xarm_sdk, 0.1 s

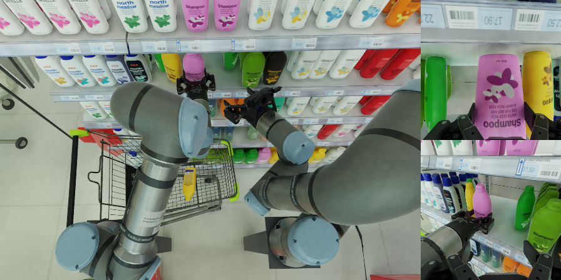R 454 -131 183, 78 45 -43, 50 -87 0, 88. L 619 13 99, 98 9 -15, -9 100 0, 76. Camera -4 -48 948, 37 1 -93, -2 -100 -1
right.set_servo_cartesian([453.8, -131.2, 182.5, 179.9, -64.6, 30.1])
right.set_gripper_position(849)
left.set_servo_cartesian([618.5, 13.2, 98.6, 178.7, 81.5, -175.9])
left.set_gripper_position(733)

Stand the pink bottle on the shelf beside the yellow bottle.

right.set_servo_cartesian([453.9, -131.1, 182.8, 180.0, -64.5, 30.0])
right.set_gripper_position(850)
left.set_servo_cartesian([628.7, 13.7, 89.7, 177.8, 81.2, -176.8])
left.set_gripper_position(353)
